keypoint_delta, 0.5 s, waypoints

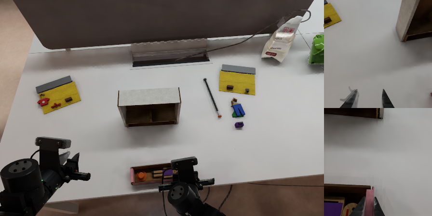R 65 713 181, -9 57 82, 99 0 11, 9. L -259 577 183, 12 62 78, 99 0 -15, 25. Camera 748, 0 86 51, 100 0 0

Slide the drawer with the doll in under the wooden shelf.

R490480551511501502494501499 L500500500504500500495500501
